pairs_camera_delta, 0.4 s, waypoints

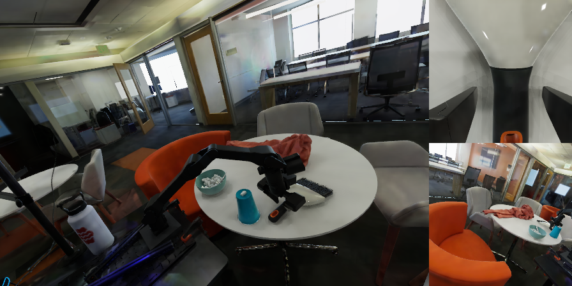R 271 246 702, 38 82 43, 47 22 -85, 56. Camera 589, -25 -89 -38

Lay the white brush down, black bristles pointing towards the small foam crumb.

position x=+6 y=+21 z=+7 rotation rx=-0.1 ry=+0.0 rz=+0.0 grip=+1
